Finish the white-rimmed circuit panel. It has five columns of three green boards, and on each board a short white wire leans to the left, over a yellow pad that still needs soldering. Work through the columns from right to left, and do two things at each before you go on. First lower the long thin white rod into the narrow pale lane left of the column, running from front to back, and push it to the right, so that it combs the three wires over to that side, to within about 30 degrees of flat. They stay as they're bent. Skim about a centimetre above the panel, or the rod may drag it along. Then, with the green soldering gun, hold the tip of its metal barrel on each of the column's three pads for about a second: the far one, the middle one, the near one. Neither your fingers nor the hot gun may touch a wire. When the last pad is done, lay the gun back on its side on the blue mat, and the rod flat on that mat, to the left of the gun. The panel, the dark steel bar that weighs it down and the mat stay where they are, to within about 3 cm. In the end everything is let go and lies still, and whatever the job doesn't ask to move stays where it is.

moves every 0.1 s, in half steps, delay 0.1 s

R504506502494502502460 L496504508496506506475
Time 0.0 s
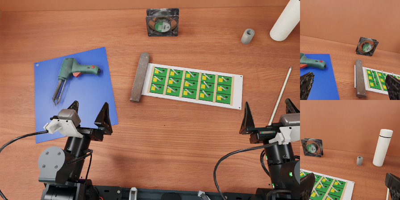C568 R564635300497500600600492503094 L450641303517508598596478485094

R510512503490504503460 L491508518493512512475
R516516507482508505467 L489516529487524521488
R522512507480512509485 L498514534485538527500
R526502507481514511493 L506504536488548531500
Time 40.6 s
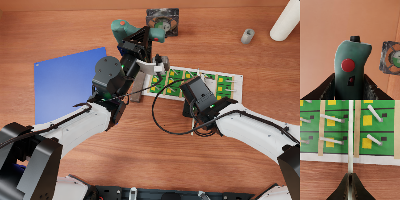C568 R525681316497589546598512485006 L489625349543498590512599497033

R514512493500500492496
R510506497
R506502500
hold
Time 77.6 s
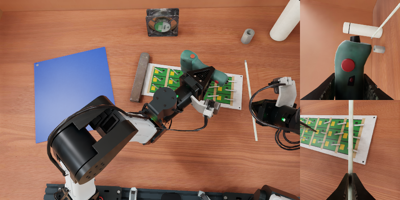C568 R565662308465574557593537509006 L535645328577499564509599491033

L479418449511514489490
L477434439513518489490
L481450439513520489490
L492470456510516491490
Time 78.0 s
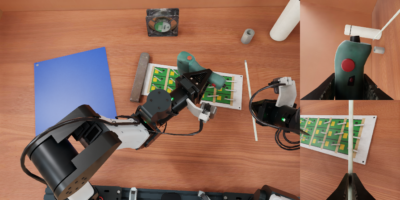C568 R565662308465574557593537509006 L532641322579499562509599491033

L499482472506512494490
L503486484506510496490
L503492488504508496490
L503502490502506498490
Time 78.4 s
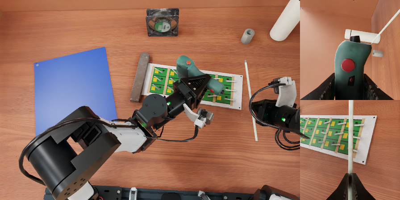C568 R565662308465574557593537509006 L531641319581498558509599491033

L501504490
L501502490502506500490
L502496492504506500490
L502492492504506498490
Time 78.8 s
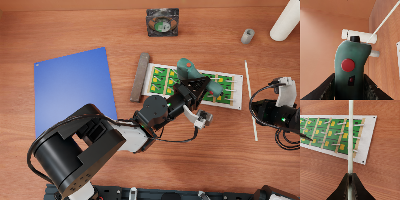C568 R565662308465574557593537509006 L531644319581499558508599490033

L502494492504504498490
L501498490504504498490
L502500492
L500500492
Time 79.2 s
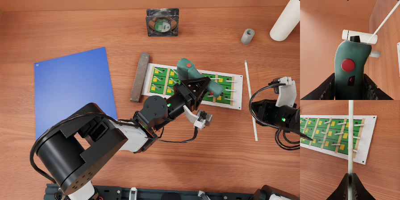C568 R565662308465574557593537509006 L531644319582498558509599491033

L500500492
L500500492
L500500492
L500500492
L500500492
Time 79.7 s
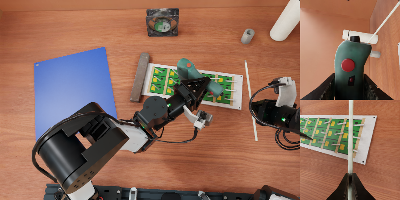C568 R565662308465574557593537509006 L531644319582497558509599491033

L502500494
L502500494
L500500496
hold
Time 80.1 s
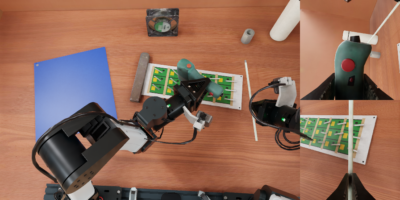C568 R565662308465574557593537509006 L531645319582497557509599491033

hold
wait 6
L502472500502500496490
L502446502506500494490
L504420502507500490490
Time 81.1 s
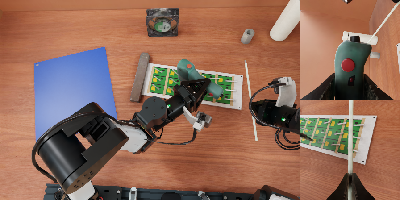C568 R565662308465574557593537509006 L531645318583498556508599491033

L504394506513500485490
L502368506517498483490
L500348508517496483490
L499352510519496483490
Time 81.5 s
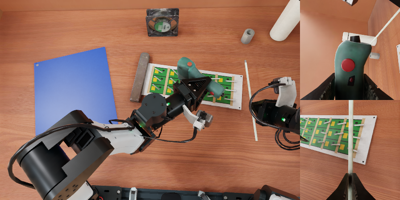C568 R565662308465574557593537509006 L531638317583501556507599488033

R478502503498502498496 L471374514517494485490
R456502508496502496496 L441406517512492491490
R454502508496506496496 L435428515508492496490
R451504513494512494496 L427442526510486495490
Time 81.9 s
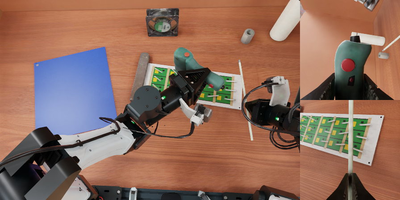C568 R560662309464575556593536511006 L527628318582499557509599489033

R441508513491516490496 L430454534510482495490
R431508516491518488496 L424462542508476496490
R463506514491522490496 L444464533508482496490
R467506520493524490496 L442460533510480495490
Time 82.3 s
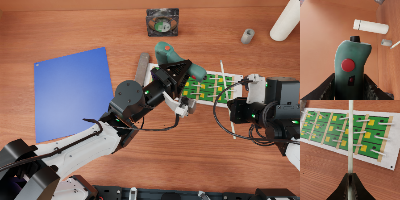C568 R547663309467578553594533511006 L516626323577500564509599490033

R455504528495524488496 L432460540512476495490
R436496533495520488496 L418462548510470495490
R460486536502520492496 L438462537510476495490
R460482540504522492496 L438460537512476495490
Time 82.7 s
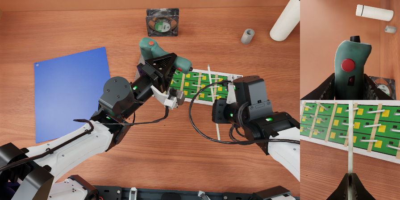C568 R537666309473583549596528506006 L506626329570500571510599490033

R448486539501522490496 L430460542512472495490
R426486540501520488496 L414460550512468497490
R452486535501520490496 L434458537512474497490
R456488534501520490496 L436456543512474497490
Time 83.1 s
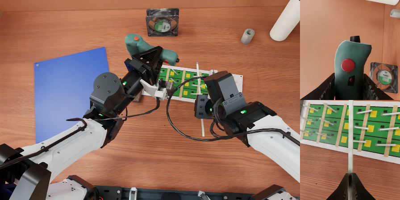C568 R525666313479585548597523501006 L495626335561500580511599492033

R450488535501520490496 L437456551512472497490
R428488536501516490496 L425454566512468497490
R446488533504516492496 L441454559512474497490
R444488533504518492496 L437452561512472497490
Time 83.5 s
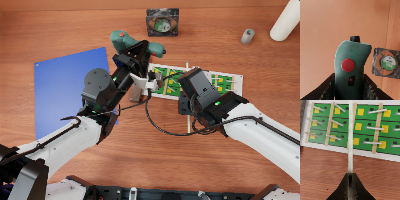C568 R517666315485587547598519497006 L488627340553500585512599492033

R438490533503518490496 L429450560512470499490
R420492536503516490496 L415450566514466499490
R444492531506514492496 L433450554514472499490
R451496531506514492496 L432456550512472499490
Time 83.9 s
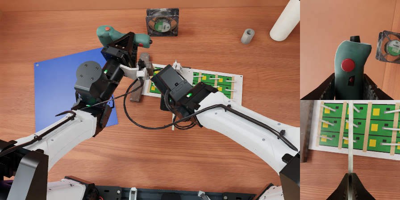C568 R506667317491589545599514493006 L478627347542501591513599493033

R453500528504514492496 L427458552514472499490
R440504531504514492496 L411460559512468501490
R457504524506512494496 L432460548512474501490
R475512521508510496496 L432456546514472501490
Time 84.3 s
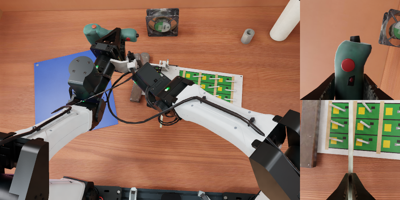C568 R498668319496590543599510489006 L467629353531502595513599493033

R489520519508508496496 L426458550512470501490
R489528519506506496496 L417462552512468501490
R491524514506504496496 L428456544514472503490
R497534512506504496496 L454452532514480503490
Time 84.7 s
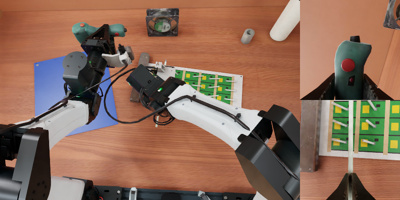C568 R496671320497590544599509486006 L458630358520504598513599493033

R499540510506504496496 L473448523516488503490
R508550502502504492496 L481444521516490503490
R516554497499504490496 L481448519516492503490
R516544499502504492496 L481448519514492503490
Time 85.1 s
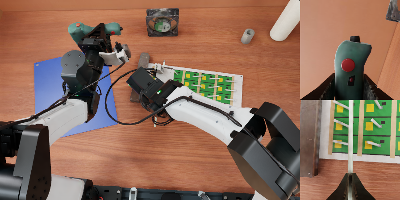C568 R495675321496589545598511486006 L456631359517504598514599494033

R516536501502502492496 L483448519514492503490
R516530501502504492496 L487456515512492503490
R516530503502502492496 L490474509508494504490
R518532503502502492496 L494488502
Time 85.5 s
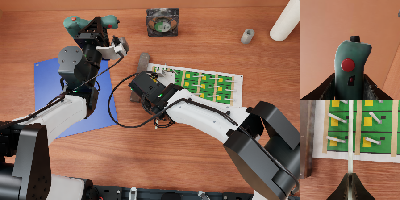C568 R495678321496589545598511486006 L454625361514499599513599499033

R520534503502502492496 L498494502
R518532501502502492496 L500498500
R516526503500502492496
R514522503499502490496
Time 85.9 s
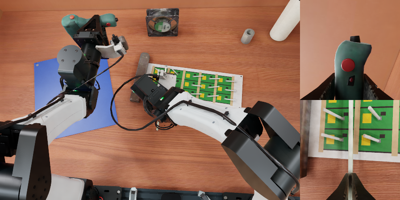C568 R496680320496589546598512486006 L453624361513498599512599501033

R512518505502502492496
R512518505502502492496
R512518505502502492496
R512518505502502492496
R510514505502502492496
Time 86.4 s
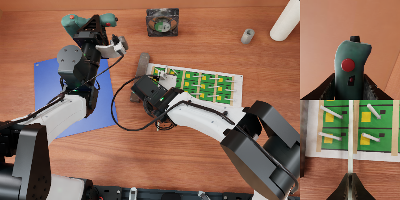C568 R497681320497589545598511486006 L453624361513497599512599501033

R508508506
R504502506
R502498504
hold
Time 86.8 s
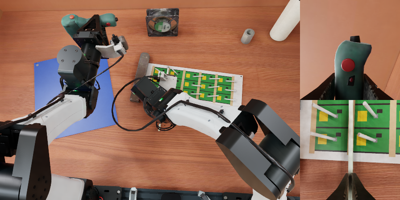C568 R498683320500589546599508485006 L453624361513497599512599501033

hold
hold
R514498503502502494496
R530498506503506486496
R546498506503508480496
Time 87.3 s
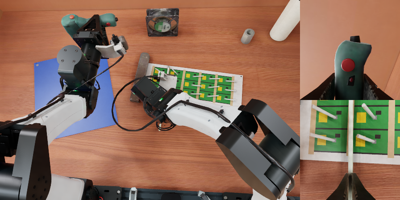C568 R499683320501588547599507485006 L453624361513497599512599501033

R554498503501508476496
R556498501501508474496
R558498499499508474496
R558496499499508474496
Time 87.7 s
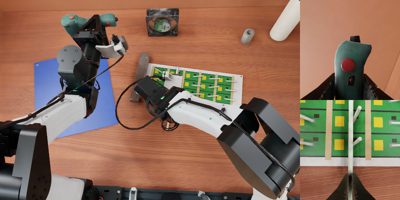C568 R507683320514588546598494482006 L453624361513497599512599501033

R560496497497508474496
R560494495497506474496
R558492493495506474496
R550464495503504484496 L520500497500504500490
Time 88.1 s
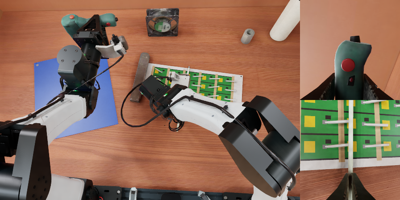C568 R516683319527586543596480479006 L453624361513497599512599501033

R540438498510502493496 L542502492500508500490
R532422500514500501496 L550502491500508500490
R528420501516498507496 L569504486498512498490
R530434498515496511496 L575506484498512500490
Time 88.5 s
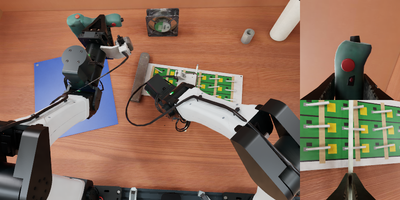C568 R522677319531584544595476477006 L459624360517497599512599501033

R536452492510494509496 L583506482498514500490
R524464495509494510496 L559506485498508500490
R522470491507490514496 L557506487498508500490
R523476489505488522496 L563506487498508500490
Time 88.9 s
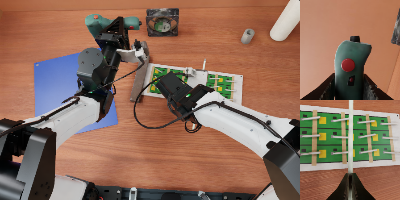C568 R528671318527582550596482478006 L472624358525497597512599500033

R531476484503484526496 L579506486498512500490
R517478487501486520496 L562502491500508500490
R513480483501482520496 L560498493500508498490
R513484483503480524496 L566494493502508498490
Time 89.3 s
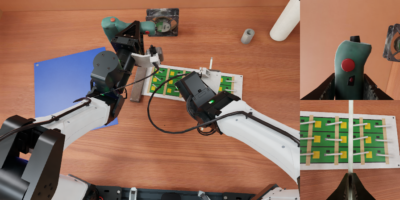C568 R533669317518583553598491481006 L483626355532499595512599498033

R523480481503480528496 L581492488502512498490
R511480485501482524496 L564494491502508498490
R507482486501480524496 L562494491502508500490
R507484484503478526496 L566494491500508500490
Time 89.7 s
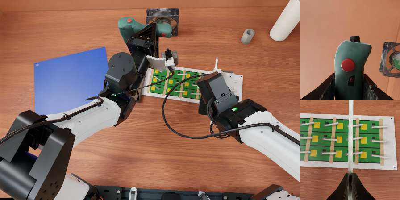C568 R539667316507583556599501486006 L495626353538498592512599497033

R515480481504476530496 L581492488500512498490
R503480486503478524496 L564494491500508498490
R499482486503476526496 L562500491500508500490
R501486484503476528496 L568502491498508500490
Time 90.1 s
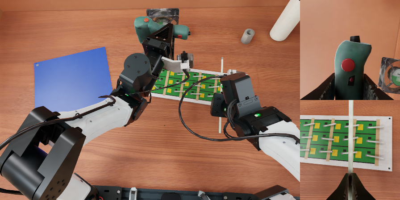C568 R544666315496582557599512491006 L506625351544497590512599497033

R511484479504474532496 L583500488500512500490
R497482484505476526496 L566498489500510500490
R499478482508472532496 L551516487498510500490
R509476480508468540496 L545530486498510500490
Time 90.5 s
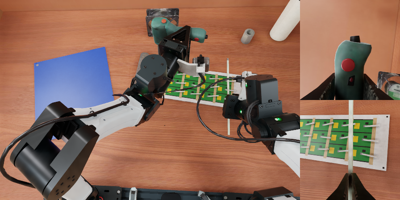C568 R550665313484581557597522496006 L517626349550497587512599496033

R503476482508472534496 L539546482500512500490
R477478485507472524496 L529550480500512500490
R463482486507476516496 L515552481498510502490
R471486487505484512496 L507550482494508506490
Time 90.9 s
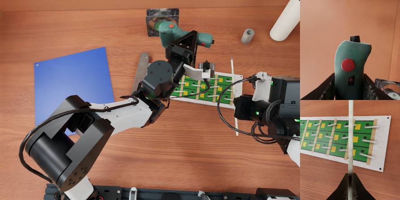C568 R553664312471577557594533503006 L522629347553493585514599499033

R479488489503490510496 L507554482492510506490
R482488491502492508496 L507550480494510506490
R486490493502494506496 L507550480494510506490
R492494494 L505552482492508506490
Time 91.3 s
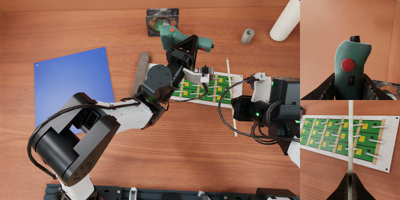C568 R551662311466575557593536508006 L523633346555493583514599498033

R494498494 L505548482492508506490
R498500498 L505546482494508504490
R500502500 L505544482494508504490
L505544484492506506490
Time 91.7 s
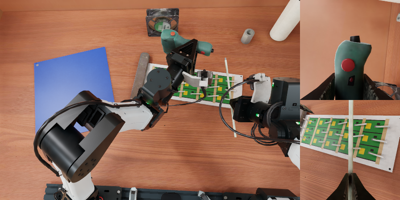C568 R550662311464574557592537509006 L523636346557494582514599498033

L503538484492506506490
L503530486494506504490
L503528486494506504490
L503528486494504504490
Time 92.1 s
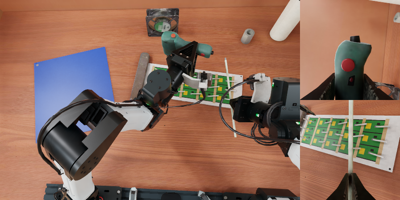C568 R550662311464574557592537509006 L523638345557494582513599498033

L501528486494504504490
L501524490494504504490
L504514492
L504504496
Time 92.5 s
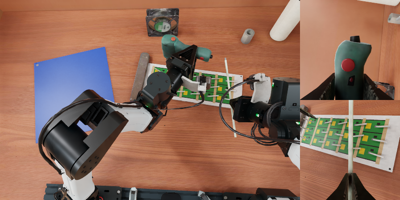C568 R550662311464574556592537509006 L523641344559497581512599495033

L502502498
hold
hold
hold
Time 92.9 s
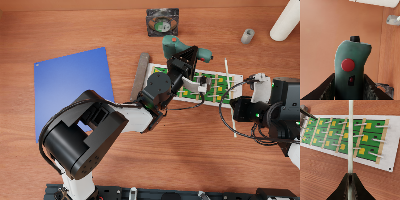C568 R550662311464574556592537509006 L524641343559498580511599495033

hold
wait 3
L500502498
L500508494500502498490
L500512494
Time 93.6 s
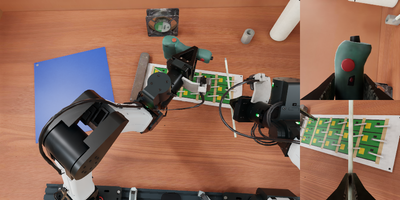C568 R550662311465575556592537509006 L523642343559498580511599494033

L502516496
L504516500
L502518500
L502516500
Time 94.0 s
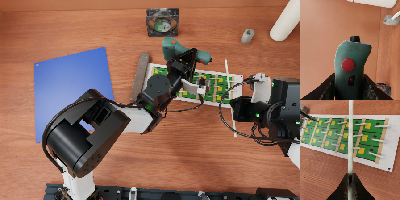C568 R551662311465575556592537509006 L523644343560498580511599494033

L502512500
L502510500
L502506498
L502504498
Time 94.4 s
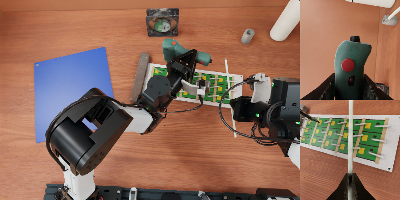C568 R551662311465575556592537509006 L523644343560498580511599494033

L502504500
L502504500
L502504500
L502504500
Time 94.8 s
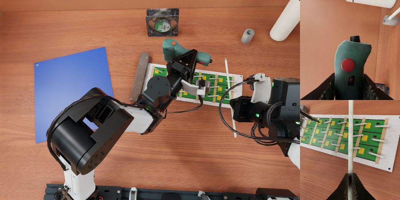C568 R551662311465575556592537509006 L523644343560497580512599495033

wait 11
L500476500504500498490
L500450500506500496490
L500424498510500493490
L498398498511500489490
L487402473513506489490
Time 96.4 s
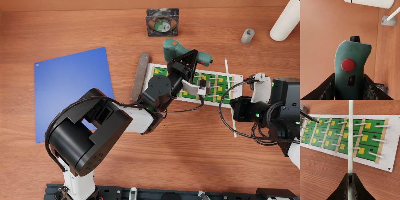C568 R551662311465575556592537509006 L524645342560501580509599492033

L477404447517512487490
L475428437515516489490
L479456441514516493490
L486480463508512498490
